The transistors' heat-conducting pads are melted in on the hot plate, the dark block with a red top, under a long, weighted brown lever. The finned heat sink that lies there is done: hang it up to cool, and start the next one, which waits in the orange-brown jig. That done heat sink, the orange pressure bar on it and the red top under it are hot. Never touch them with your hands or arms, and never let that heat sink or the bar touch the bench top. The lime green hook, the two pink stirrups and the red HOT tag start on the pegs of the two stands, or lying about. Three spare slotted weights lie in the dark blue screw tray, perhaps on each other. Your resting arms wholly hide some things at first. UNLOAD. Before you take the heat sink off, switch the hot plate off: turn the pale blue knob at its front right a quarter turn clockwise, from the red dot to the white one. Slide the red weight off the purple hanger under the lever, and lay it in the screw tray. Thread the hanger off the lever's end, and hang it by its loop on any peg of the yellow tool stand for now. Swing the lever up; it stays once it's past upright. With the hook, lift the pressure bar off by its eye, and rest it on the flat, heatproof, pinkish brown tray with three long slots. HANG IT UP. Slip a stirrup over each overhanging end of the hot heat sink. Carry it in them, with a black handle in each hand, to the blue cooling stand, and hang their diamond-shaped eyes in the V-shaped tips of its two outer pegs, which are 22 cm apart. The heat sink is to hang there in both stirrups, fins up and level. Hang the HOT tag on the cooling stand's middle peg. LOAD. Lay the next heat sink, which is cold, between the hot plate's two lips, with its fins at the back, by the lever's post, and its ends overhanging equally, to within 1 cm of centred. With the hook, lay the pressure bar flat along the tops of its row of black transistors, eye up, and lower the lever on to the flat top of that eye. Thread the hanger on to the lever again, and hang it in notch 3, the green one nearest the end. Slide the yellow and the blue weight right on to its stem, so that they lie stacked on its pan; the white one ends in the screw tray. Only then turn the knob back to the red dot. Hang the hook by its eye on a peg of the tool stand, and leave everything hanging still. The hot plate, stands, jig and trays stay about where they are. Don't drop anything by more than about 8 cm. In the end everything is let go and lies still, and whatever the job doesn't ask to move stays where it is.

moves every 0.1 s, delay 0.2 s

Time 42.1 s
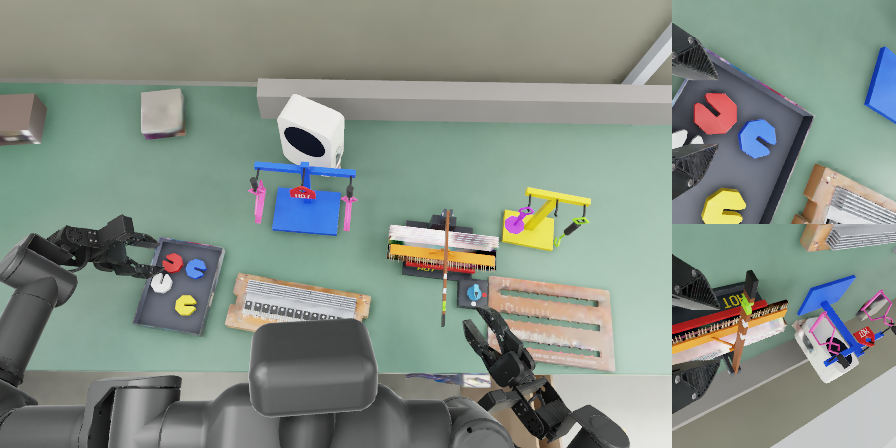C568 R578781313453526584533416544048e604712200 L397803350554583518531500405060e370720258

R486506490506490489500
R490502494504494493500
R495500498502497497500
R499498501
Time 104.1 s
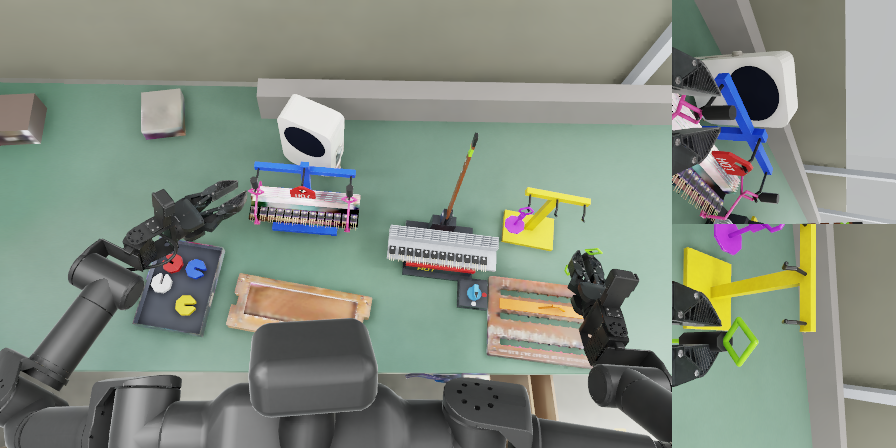C568 R647780345515547587599500483017e626684242 L451763379574520564566498425031e376732258

R499507455497498501490
R492509464498498500490
R488510471498498500490
R483512480
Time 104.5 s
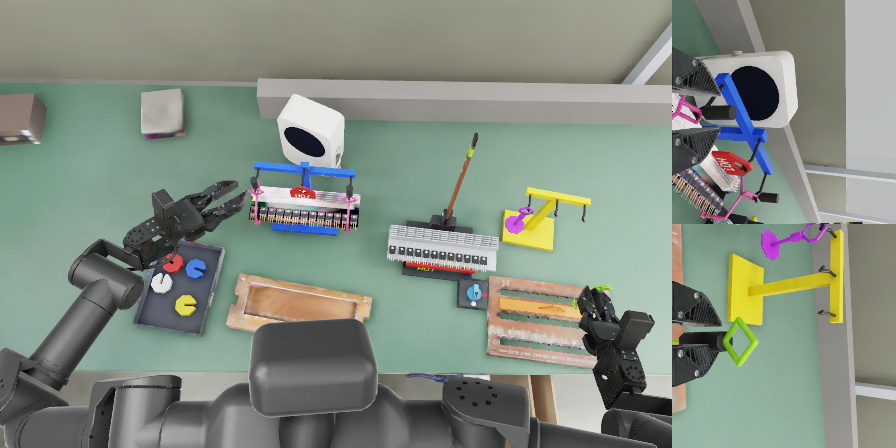C568 R648782326512549586599500487017e625680237 L451763379574520564566498425031e376732258

R479510488499498501490e502503508
R478509496e502504509
R481508500
R488503503
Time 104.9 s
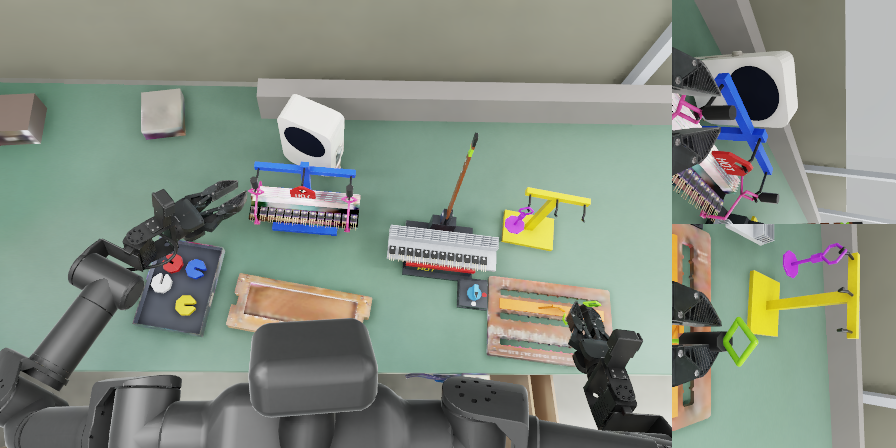C568 R640786319509551586599500489017e625680238 L451763379574520564566498425031e376732258

R495501502
hold
hold
R500500506
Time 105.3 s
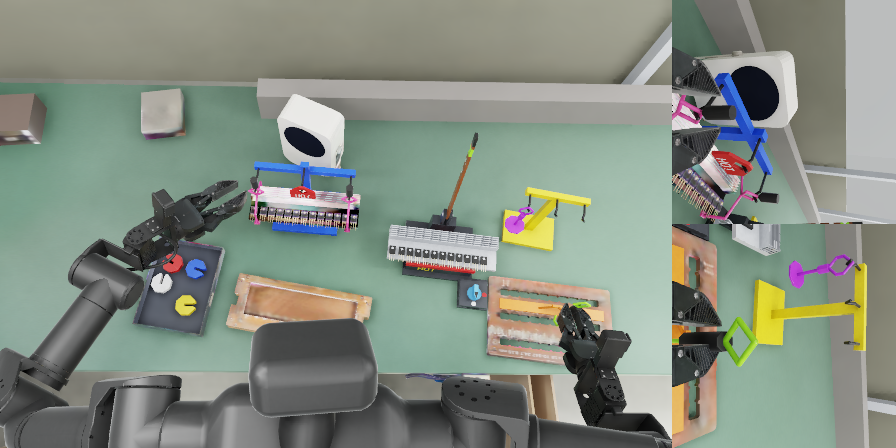C568 R638787319509551586599500489017e625681239 L451763379574520564566498425031e376732258

R500501511502499500490
R500501513
R500501513
R501497512
R500493512
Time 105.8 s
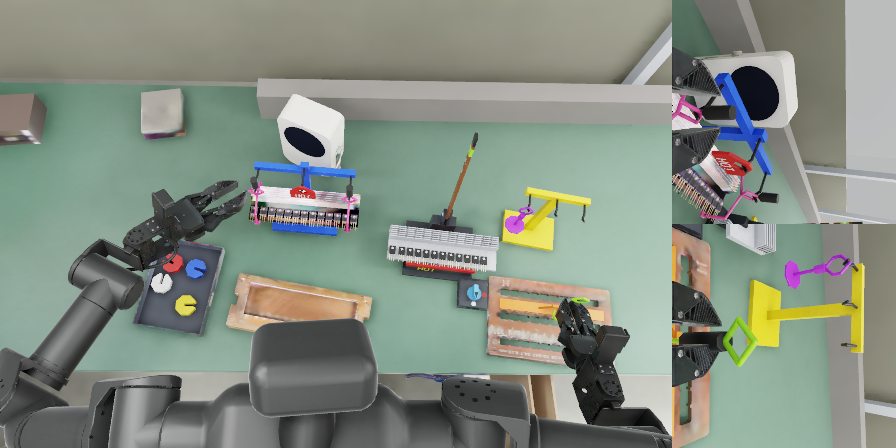C568 R638788323508550586599500490017e625682240 L451763379574520564566498425031e376732258

R501490508
R501489505
R501487503
R500485502
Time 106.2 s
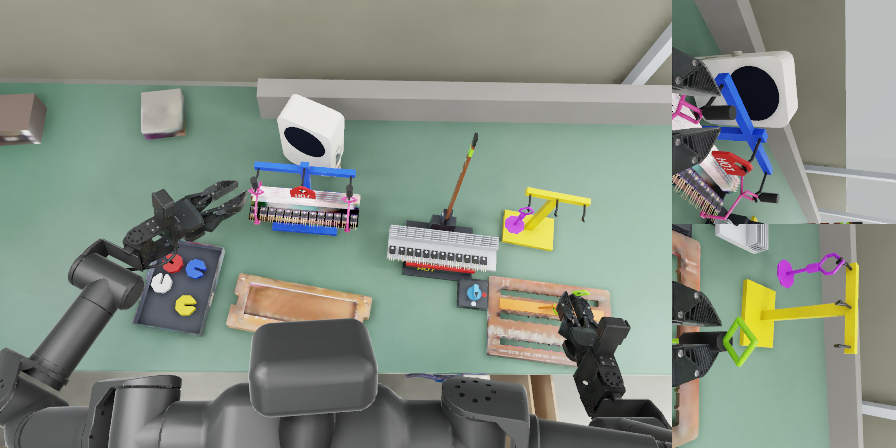C568 R638785326508550586600500490017e625681239 L451763379574520564566498425031e376732258

R500480502
R500477502
R501475502
R501476502
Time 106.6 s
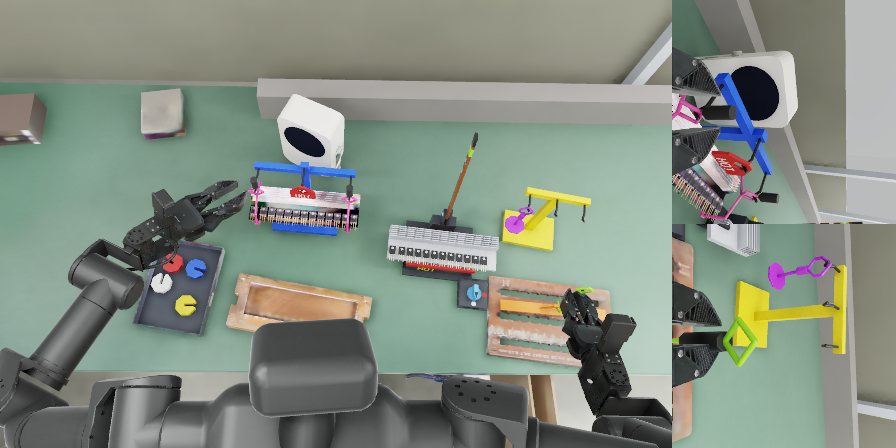C568 R638780326508550586600501490017e624676236 L451763379574520564566498425031e376732258

R501484502
R500493502
R499498501
R500498501
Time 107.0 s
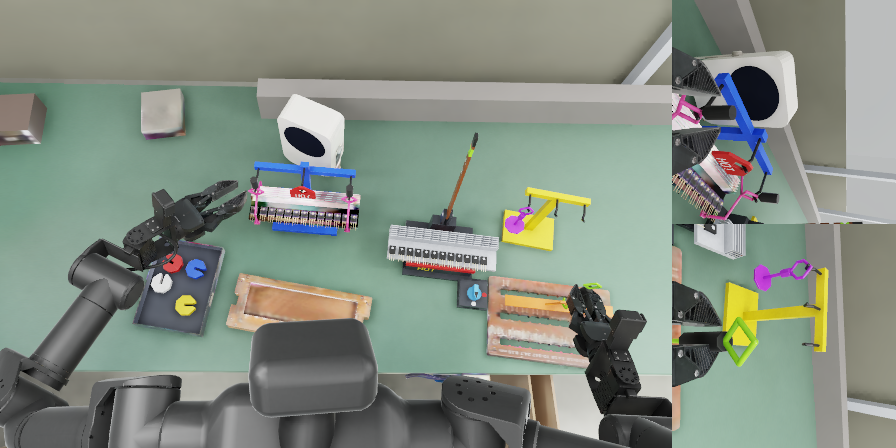C568 R638773326508549587600500490017e622670233 L451763379574520564566498425031e376732258

R500498501
R501498501
R500498501
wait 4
R495499502
R489498504
R481496506
R476495507
R468494510
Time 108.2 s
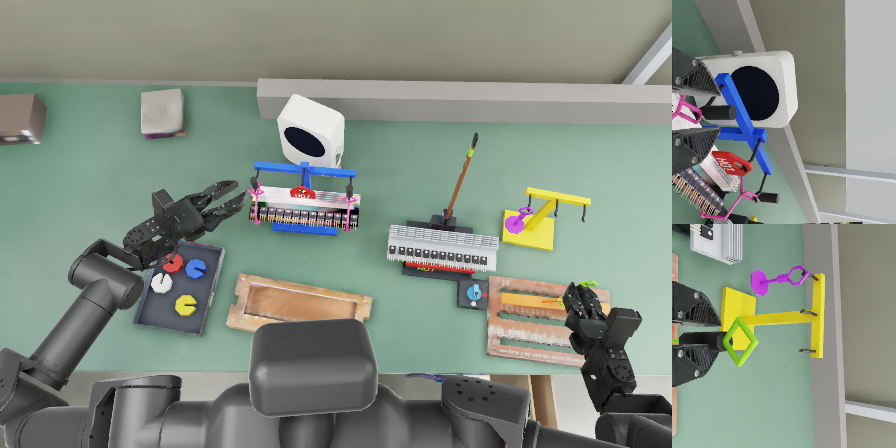C568 R635772328508549587600500490017e622670233 L451763379574520564566498425031e376732258

R462493511
R457491514
R456491516
R454491519
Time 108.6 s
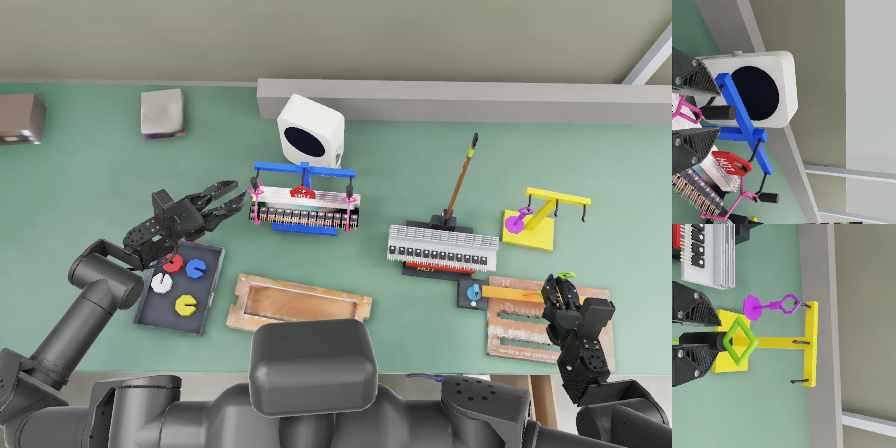C568 R622769332509549587599500490017e622669233 L451763379574520564566498425031e376732258

R453491520
R453491523
R454491524
R454492525
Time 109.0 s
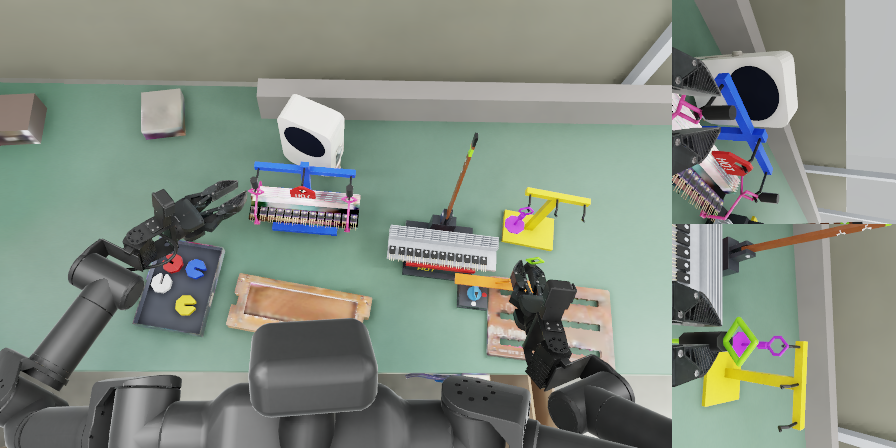C568 R605766338510550586599500489017e623671236 L451763379574520564566498425031e376732258

R455493526
R457495524
R459495522
R464497517
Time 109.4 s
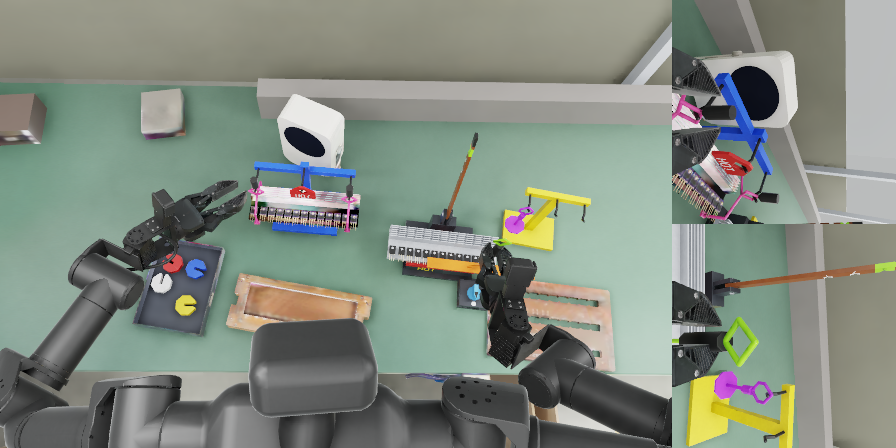C568 R589764348510550586599500489017e625680243 L451763379574520564566498425031e376732258

R467497514
R473499510
R476498508
R482499506
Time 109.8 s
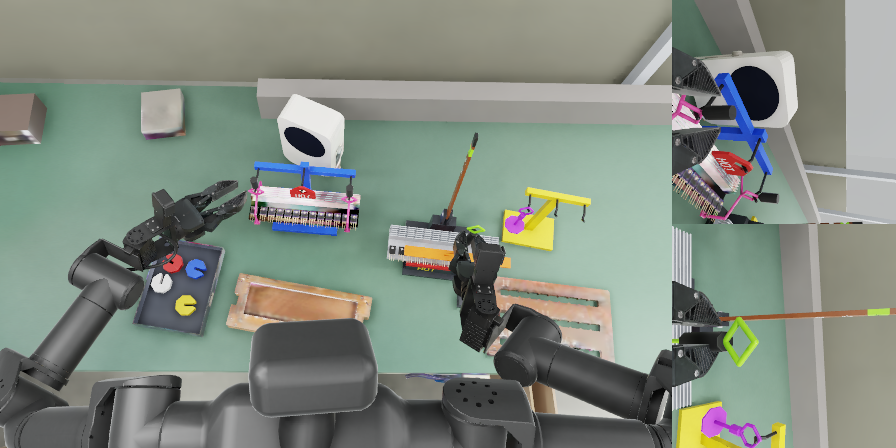C568 R575764354509549586599500490017e626690253 L451763379574520564566498425031e376732258

R486499505
R493499502
R497499501
hold
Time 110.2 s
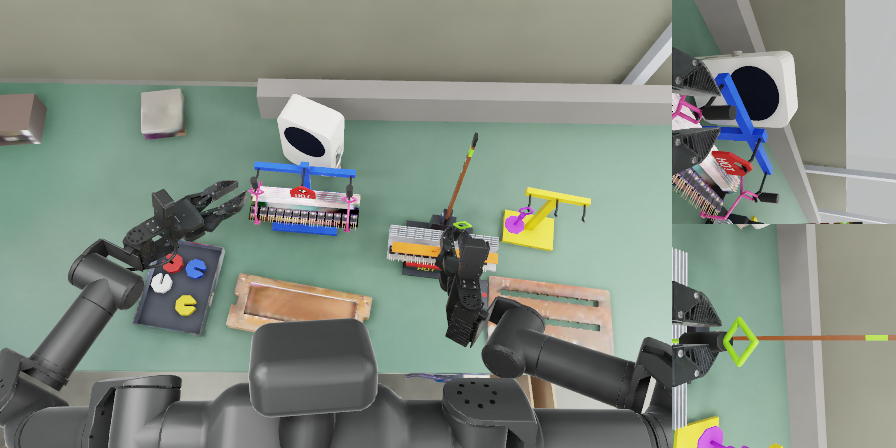C568 R570764355508549587599501490017e626694256 L451763379574520564566498425031e376732258

hold
hold
hold
hold
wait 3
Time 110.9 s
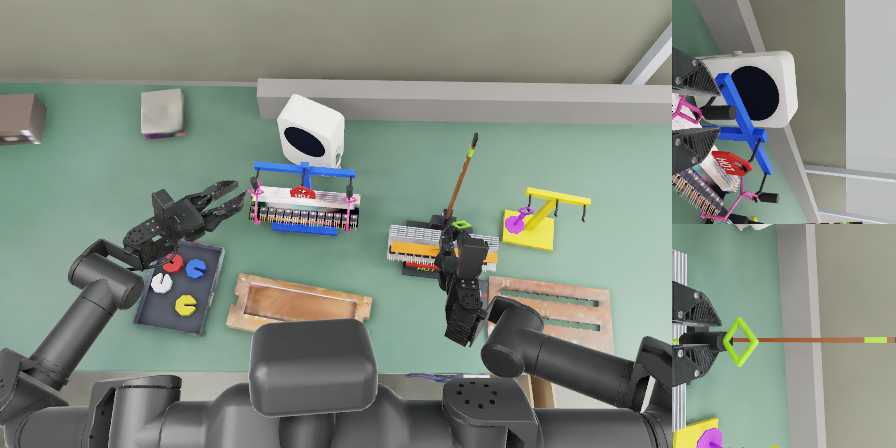C568 R569763356508549587600501490017e626695257 L451763379574520564566498425031e376732258

R500506500
R500512500
R501516498
R501515497499501500490
R502512498
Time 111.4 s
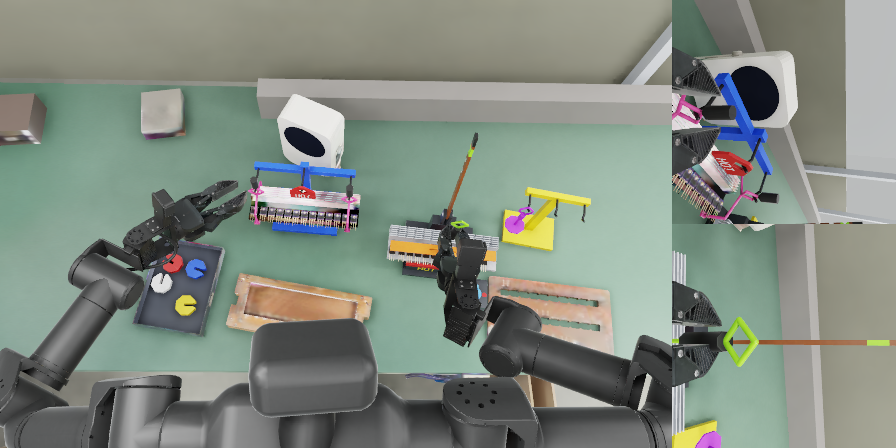C568 R569765356508548587600501491017e625696258 L451763379574520564566498425031e376732258

R501512498
R501512498
R501512497
R502512494
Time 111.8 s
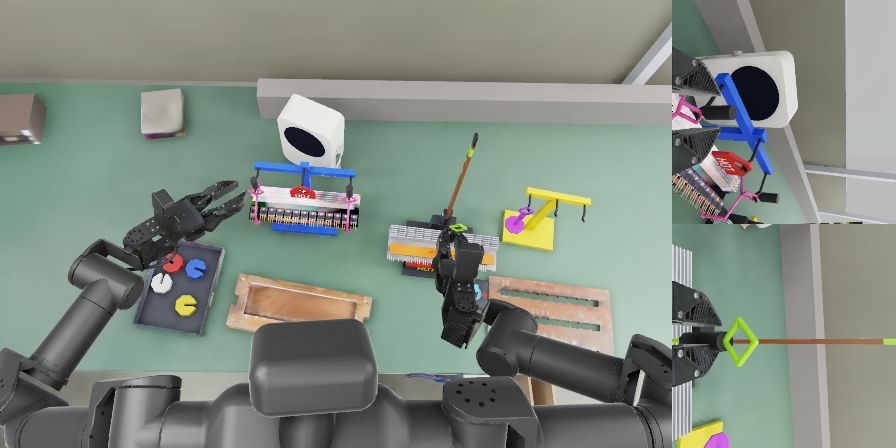C568 R569769356508548587599501490017e625698259 L451763379574520564566498425031e376732258

R501512491
R501511488
R500508488
R501507490
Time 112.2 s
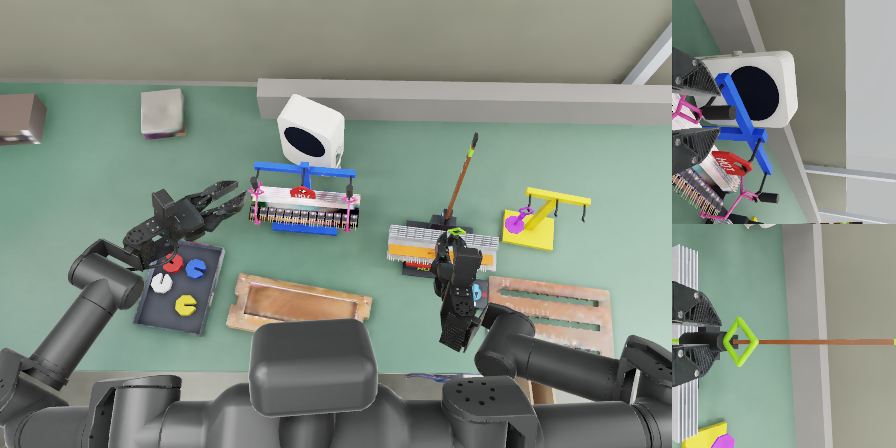C568 R569771355508548587599501490017e625700260 L451763379574520564566498425031e376732258

R501505490
R502503490
R501503489
R501503490
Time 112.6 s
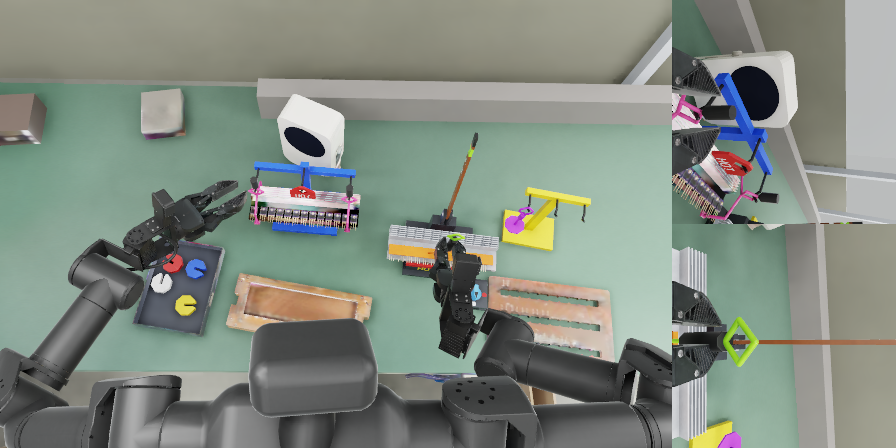C568 R568772352508548587599501490017e625700259 L451763379574520564566498425031e376732258

R501504492
R502504495
R503504496
R502504497
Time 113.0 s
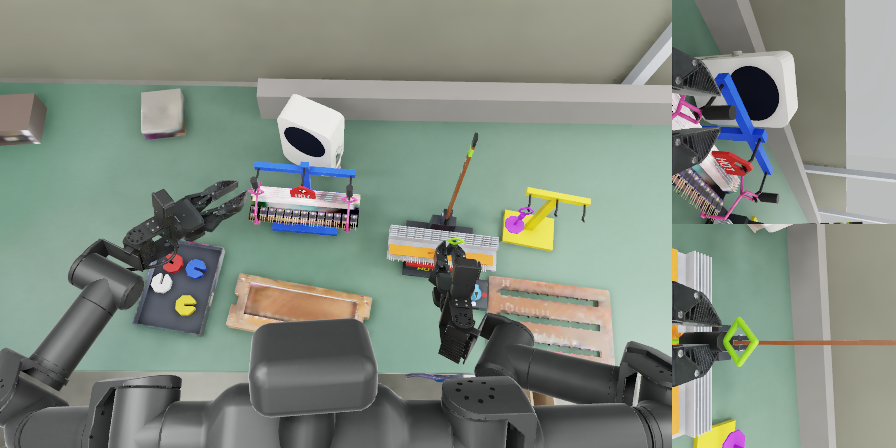C568 R568772350508548587600501490017e625699258 L451763379574520564566498425031e376732258

R502504497
R501503498
R501502499
hold
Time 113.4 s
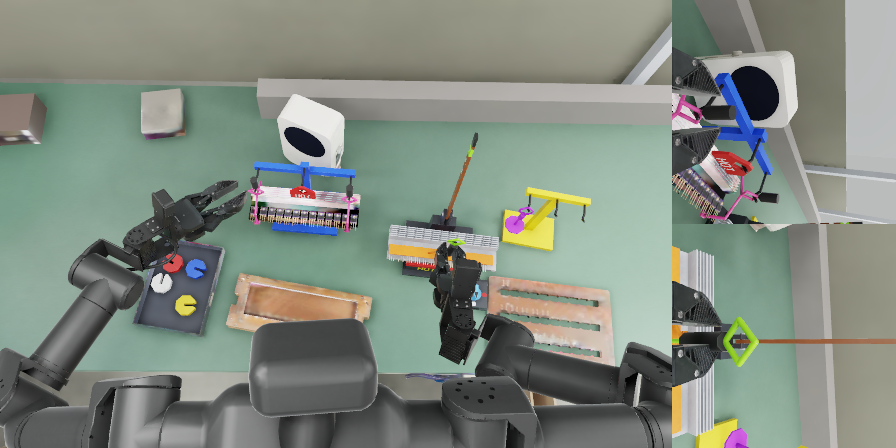C568 R568772349509549587599501490017e625699258 L451763379574520564566498425031e376732258

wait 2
R501492498
R501484497
R506483498
R511486498
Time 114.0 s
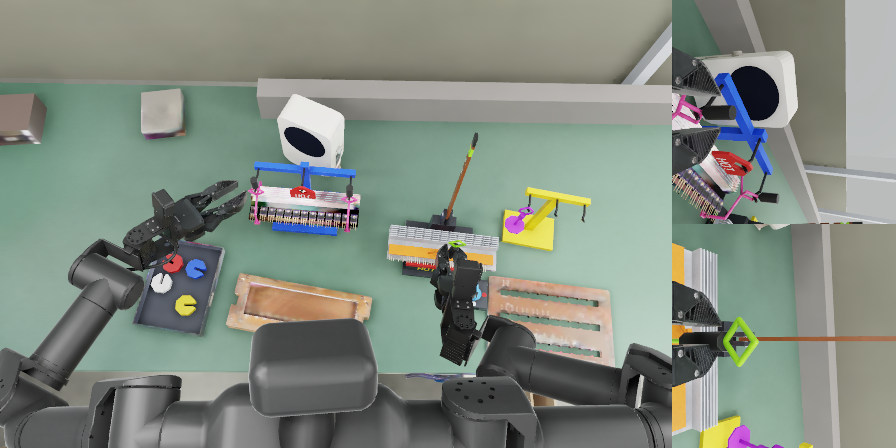C568 R569771348509550586599500489017e625697256 L451763379574520564566498425031e376732258

R528491496500502500490
R540494495
R556499499
R566503503500503499490
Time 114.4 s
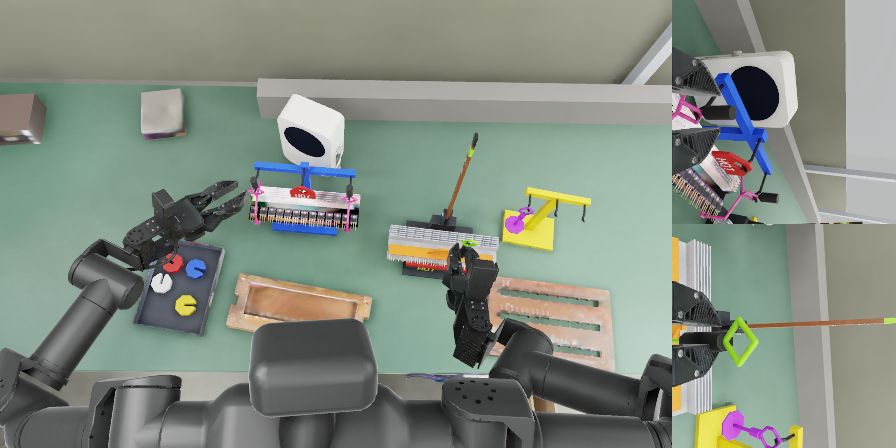C568 R576767346509550586599501489017e626689250 L451763379574520564566498425031e376732258

R570505509500504498490
R567507514500503498490
R565509519
R564510522501502499490e501502509
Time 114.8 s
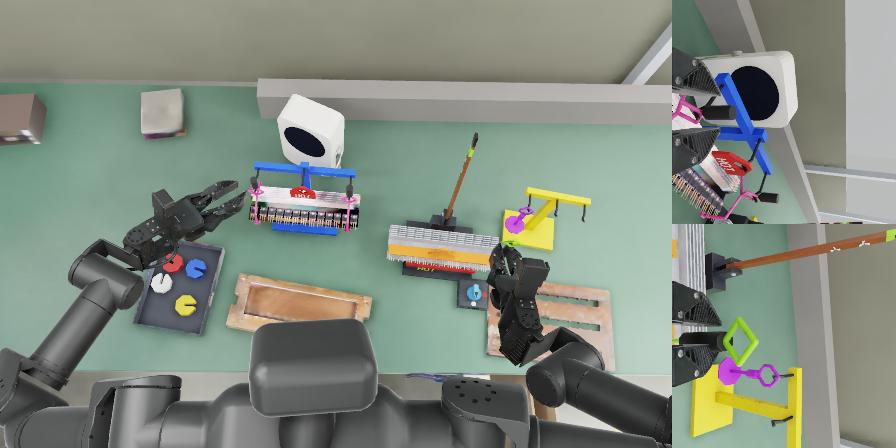C568 R601769348511551586599501487017e625679243 L451763379574520564566498425031e376732258

R562513522501503499490e502508513
R559517521
R550519517
R543516514500502500490
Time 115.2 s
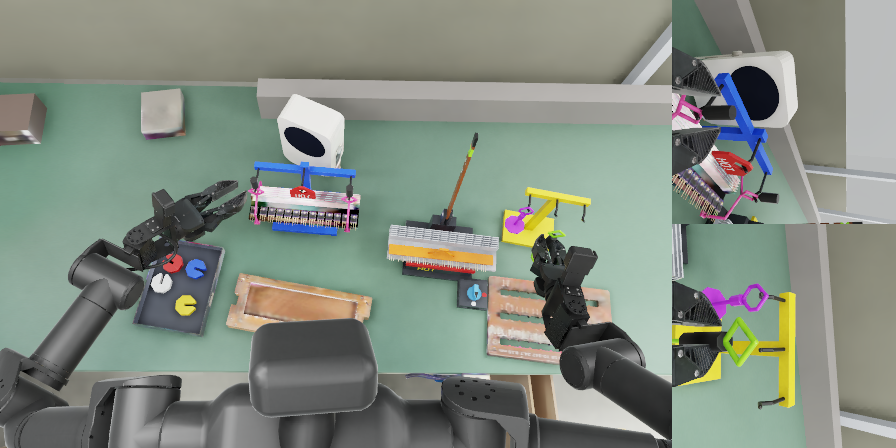C568 R627775356514550585599501484017e626680245 L451763379574520564566498425031e376732258

R529512509
R519507507
R508503504
R502501502
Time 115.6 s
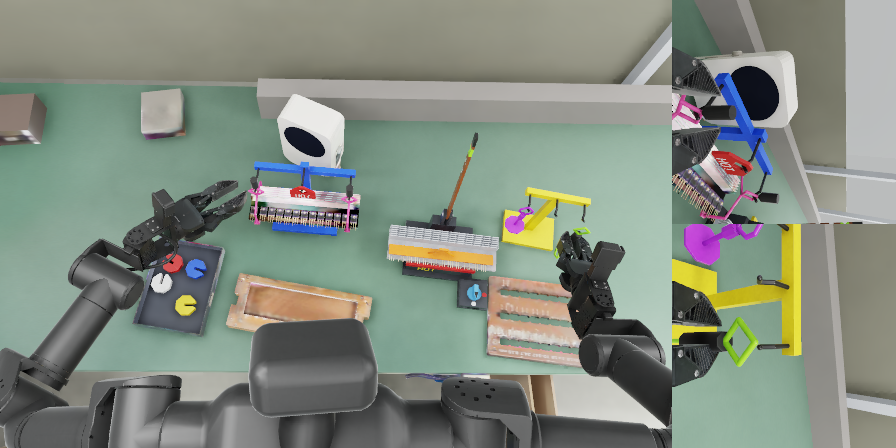C568 R642781360516551585598500482017e626686249 L451763379574520564566498425031e376732258

R499500502
R499499502
R498499502
R498499502
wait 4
R501500506
R502501513
R503500516
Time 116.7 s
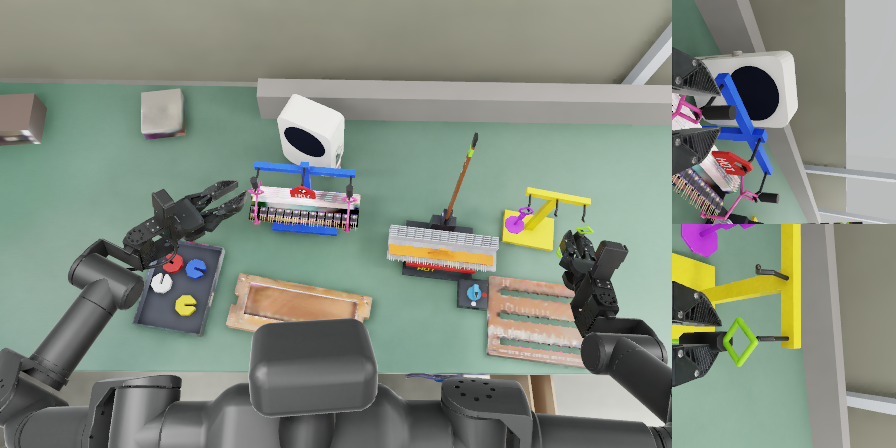C568 R644781361515550585598500482017e626687250 L451763379574520564566498425031e376732258

R503500516
R503503512
R502504510
R501507505
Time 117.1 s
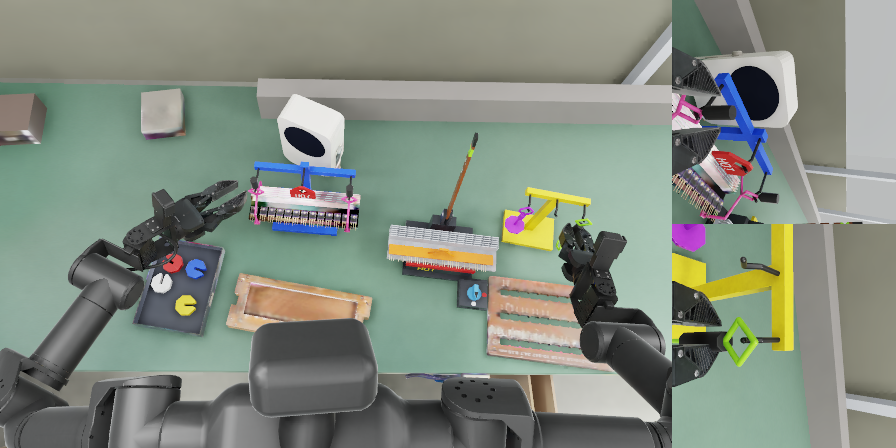C568 R644782366515550585598501482017e626690252 L451763379574520564566498425031e376732258

R501507502
R501505500499500500515
R501504498499500500515
R501501499500501500513
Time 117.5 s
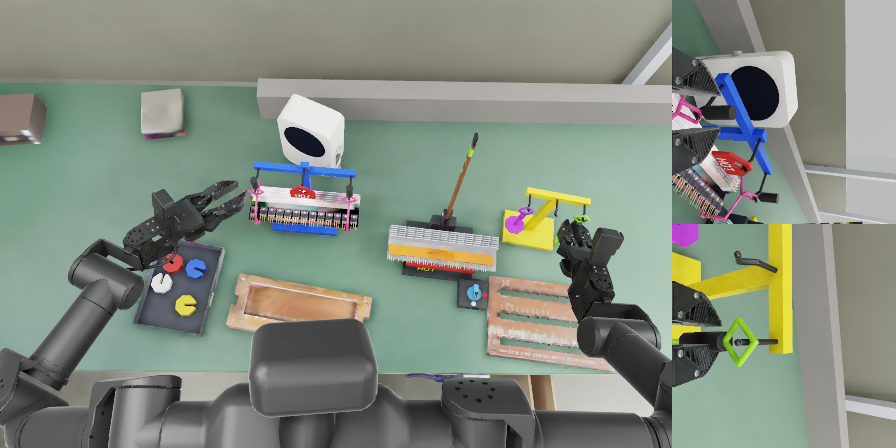C568 R644784369515550585598501482017e626692254 L451763379574520564566498425031e376732258

R501501499500501499506
hold
hold
hold
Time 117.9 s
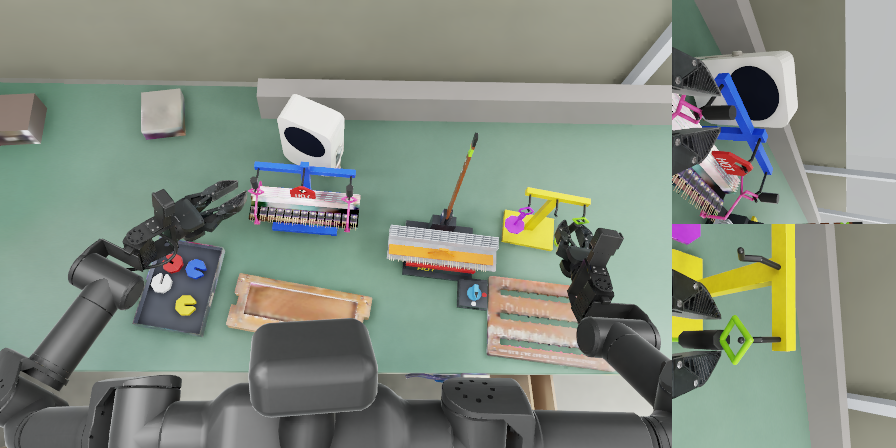C568 R645785369516550585598500481031e626692254 L451763379574520564566498425031e376732258

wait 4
R499494491
R497489482
R497484474500499500500
R495482470
R490482477500494498500
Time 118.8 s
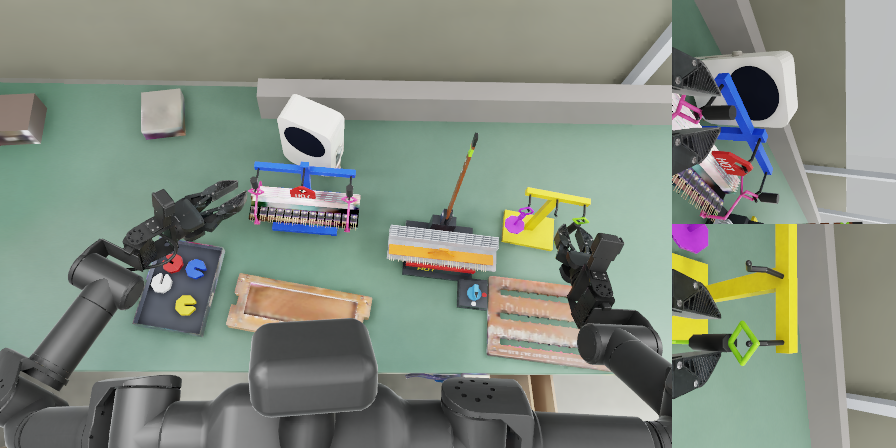C568 R643782364516550585598500482031e626689251 L451763379574520564566498425031e376732258

R484483485500489497500
R474476490501482496500
R466469491502476495500
R463462500503472494506
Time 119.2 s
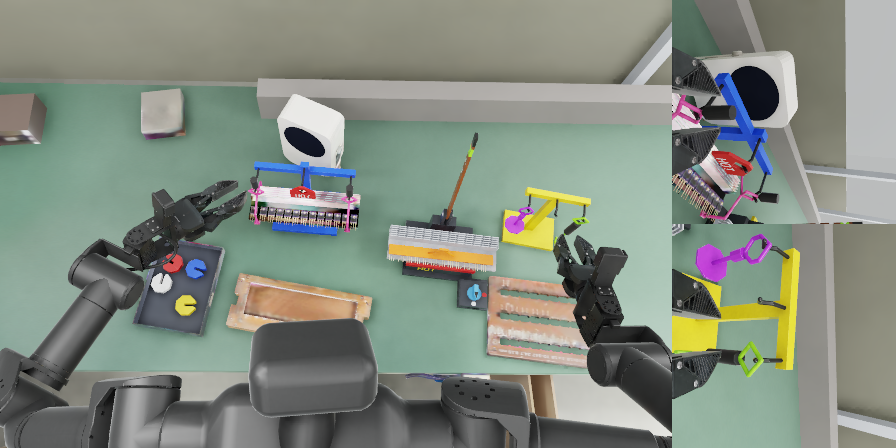C568 R634774355502549587600497499031e625679244 L451763379574520564566498425031e376732258

R462459509504471493506
R463457520505470492507
R463456528505470492505
R464455535505470492506
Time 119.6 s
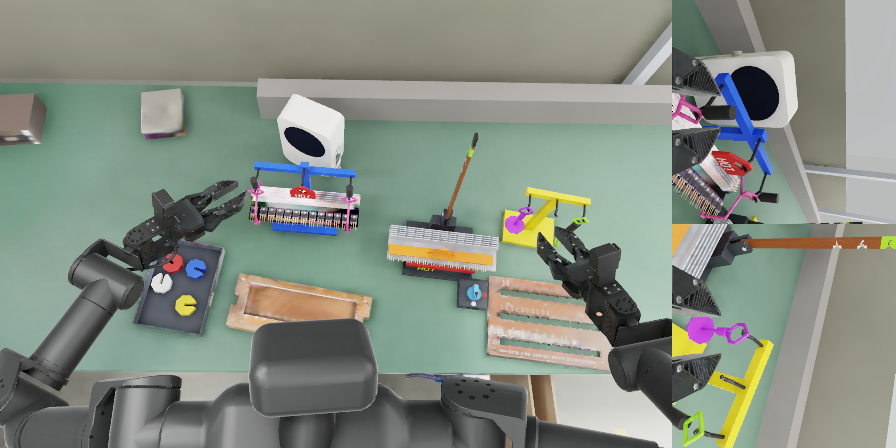C568 R618761356472548584592489537036e624674242 L451763379574520564566498425031e376732258

R462454539505469493505
R464454541505471494506
R466455541506472494505
R468457538506474495500
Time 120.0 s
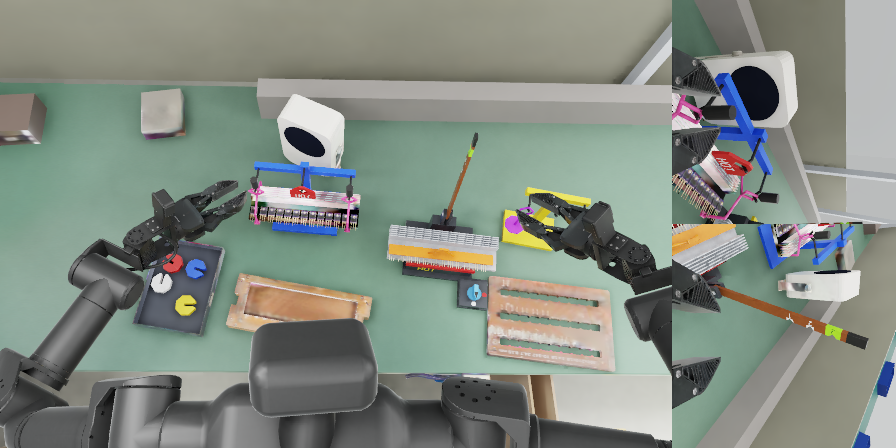C568 R602746368442549565565479573042e625680249 L451763379574520564566498425031e376732258

R469458536505477496500
R471460531505479496500
R472461527505480497500
R480469520504486499500
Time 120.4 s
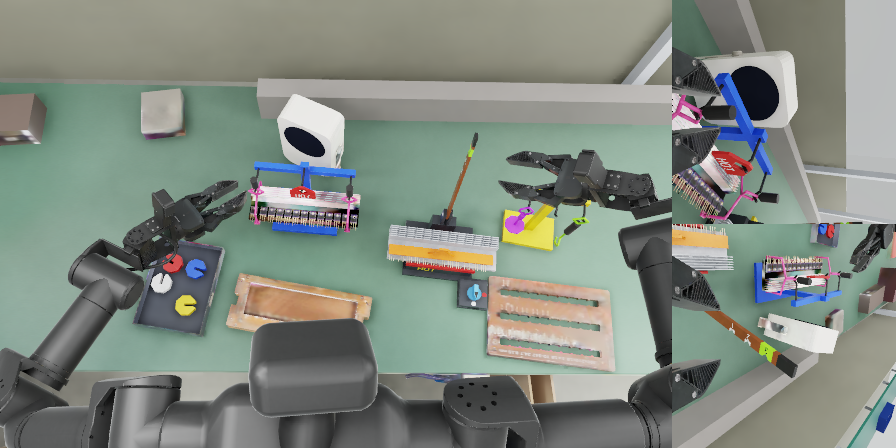C568 R588733380426554540530472591046e624694267 L451763379574520564566498425031e376732258

R486476515504491500500
R496487507502496499500e491506515
R499492503e496504506
R501496501
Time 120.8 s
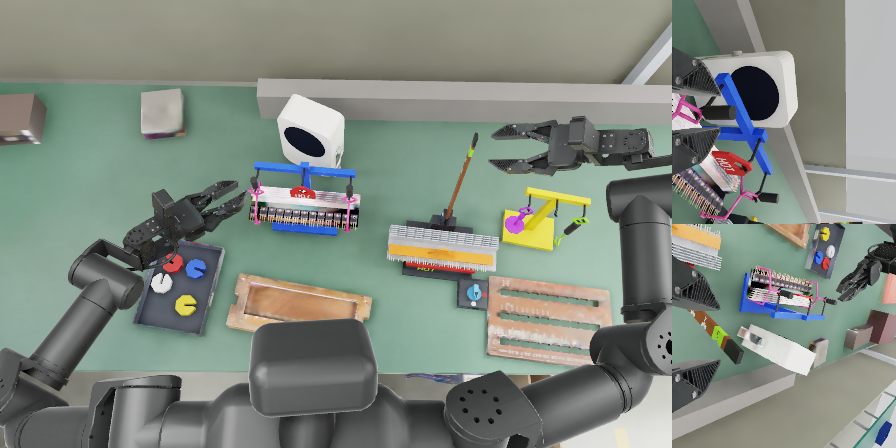C568 R580724386421555528511468594046e617701283 L451763379574520564566498425031e376732258

hold
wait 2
R495503502
R489508504
R480513506
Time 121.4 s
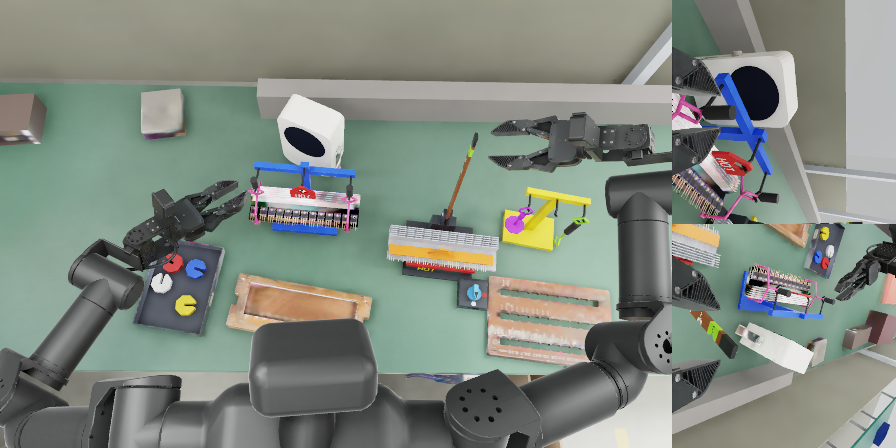C568 R580723387421555528511467594046e617702284 L451763379574520564566498425031e376732258

R476517508
R478516506
R482514504
R488508498501500500500
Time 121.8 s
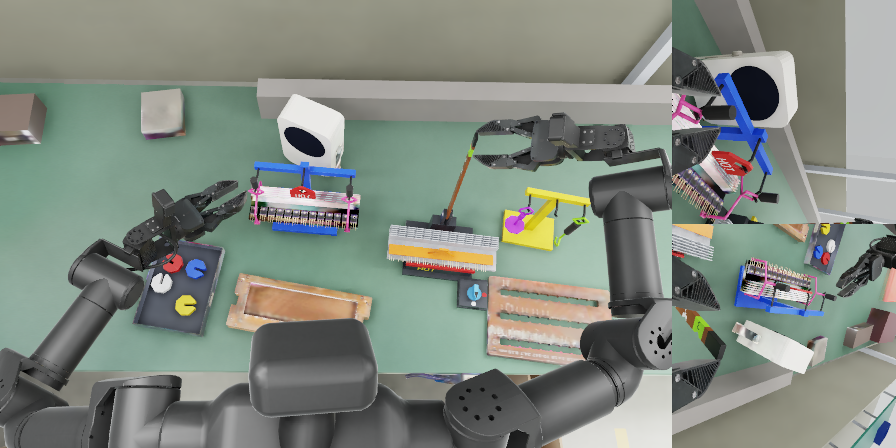C568 R573728390421554528511467594046e616704285 L451763379574520564566498425031e376732258

R491504492
R497501481503500499500
R498499473506500499500
R498500462508499499500
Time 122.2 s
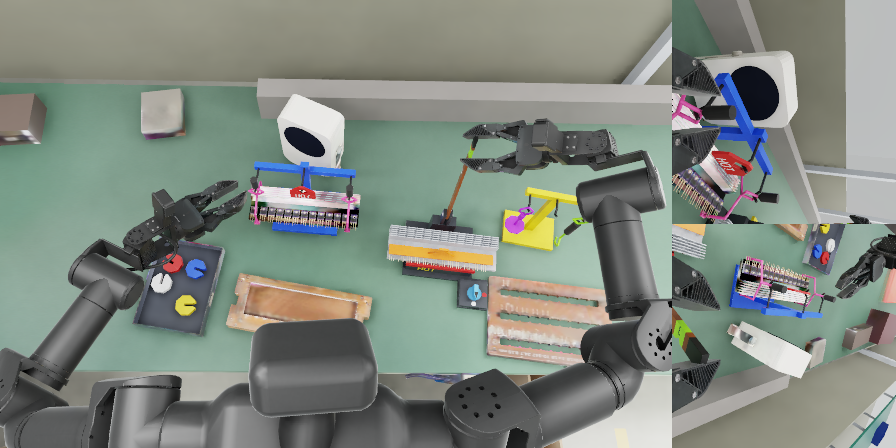C568 R568730388421554529511465593046e617704282 L451763379574520564566498425031e376732258

R497503455508499498500
R497508452507500498500
R497513451507500498500
R497519451507500498500
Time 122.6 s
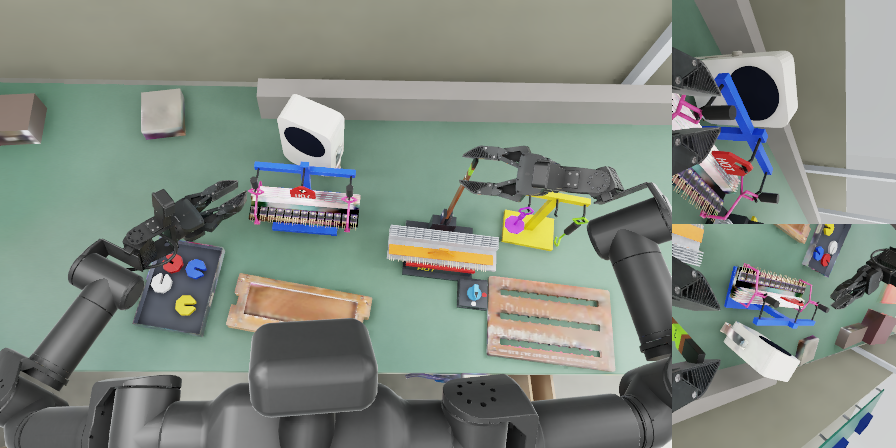C568 R566728374421549536511453587046e624694265 L451763379574520564566498425031e376732258

R497521452507500498500
R497524453506500498500
R497525455506500498500
R497526458507500499500
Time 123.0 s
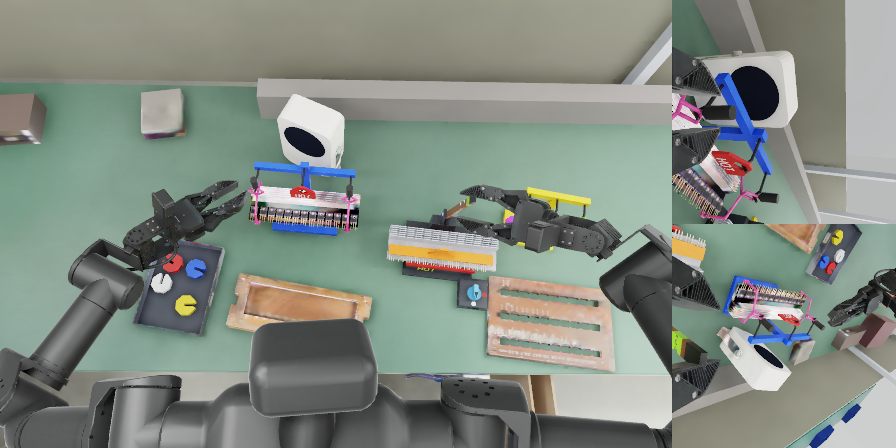C568 R564733356422545543510441580046e625679251 L451763379574520564566498425031e376732258

R497527460508500499500e496485491
R497530463507500499500e498492494
R497533464507500499500
R497535467508500500500
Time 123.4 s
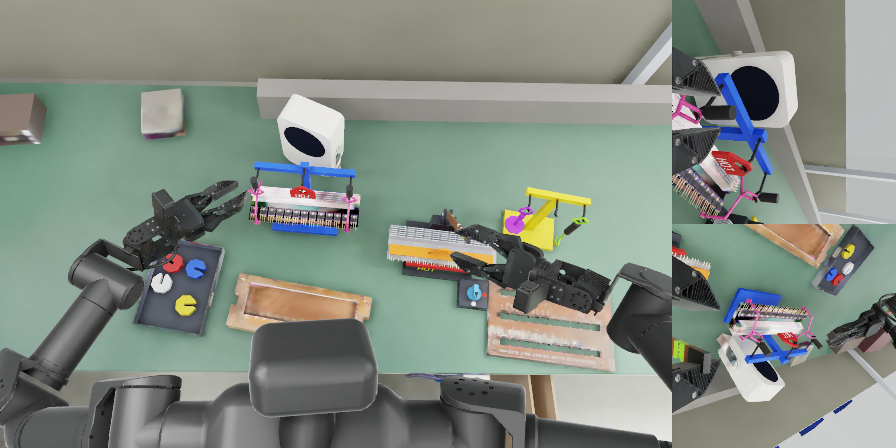C568 R562745338423541549507429570046e624672246 L451763379574520564566498425031e376732258

R498535471508500500500
R497538475508501500500
R496539477508501500500
R495541479508500500500
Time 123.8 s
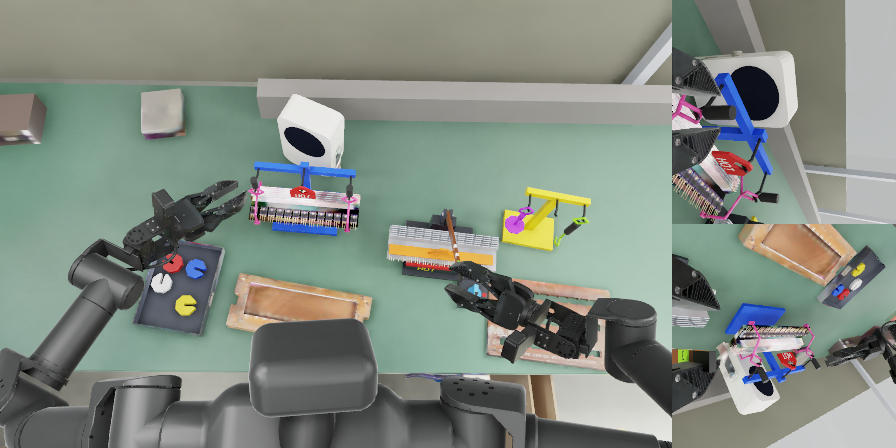C568 R562758328424536554506421561046e625675245 L451763379574520564566498425031e376732258

R497543482508500499500
R499545486507500499500
R499544489507500500500
R499538493506500500500
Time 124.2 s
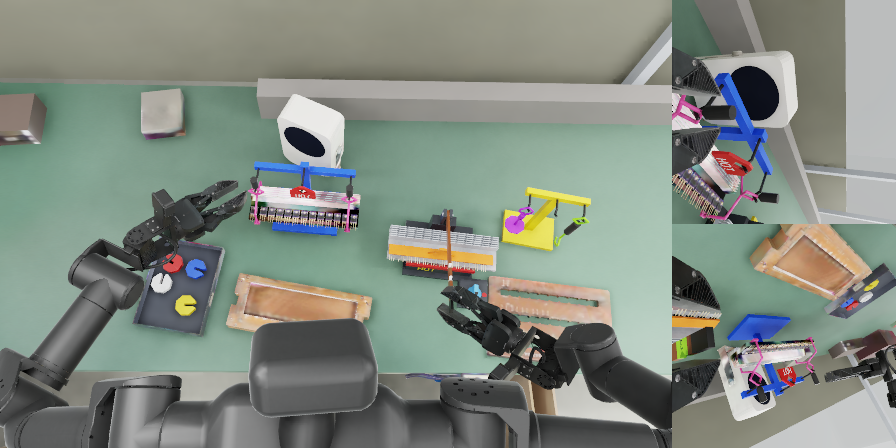C568 R561776320424528558505413549046e626686249 L451763379574520564566498425031e376732258

R499533494505500500500
R500523497504501500500
R499517497
R500508498
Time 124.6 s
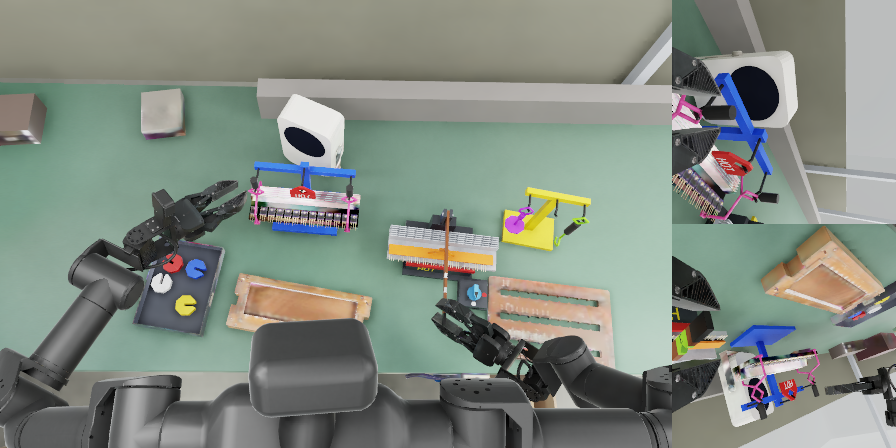C568 R560788318424523561505409541046e626696254 L451763379574520564566498425031e376732258

R501503499
hold
hold
hold
